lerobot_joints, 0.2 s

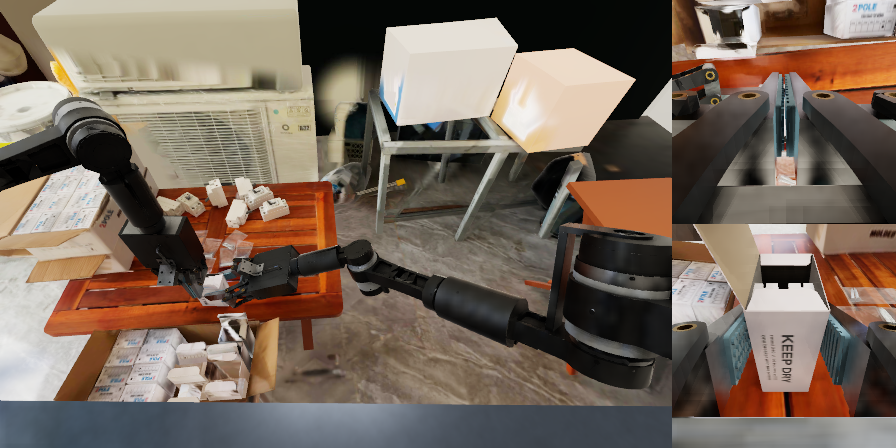R joints -38 115 -14 150 40 -107, 470 276 58, 0 91 -41, 100 0 0, 38. L joints 1 38 -99 91 -90 -47, 429 287 119, 0 0 -100, 0 100 0, 1. Torso joints 36. Base. Camera 112 2 704, 65 0 -76, 1 -100 0
{"right_j1.pos": -38.4, "right_j2.pos": 115.2, "right_j3.pos": -13.6, "right_j4.pos": 150.2, "right_j5.pos": 39.7, "right_j6.pos": -107.4, "right_grip.pos": 45, "left_j1.pos": 0.8, "left_j2.pos": 38.3, "left_j3.pos": -99.0, "left_j4.pos": 90.7, "left_j5.pos": -89.6, "left_j6.pos": -47.3, "left_grip.pos": 1, "t1.pos": 35.6, "forward.pos": 0.0, "left.pos": 0.0, "turn_left.pos": 0.0}

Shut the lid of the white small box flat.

{"right_j1.pos": -38.4, "right_j2.pos": 115.2, "right_j3.pos": -13.6, "right_j4.pos": 150.2, "right_j5.pos": 39.7, "right_j6.pos": -107.4, "right_grip.pos": 40, "left_j1.pos": 0.5, "left_j2.pos": 38.9, "left_j3.pos": -98.1, "left_j4.pos": 91.1, "left_j5.pos": -89.5, "left_j6.pos": -46.8, "left_grip.pos": 3, "t1.pos": 35.6, "forward.pos": 0.0, "left.pos": 0.0, "turn_left.pos": 0.0}
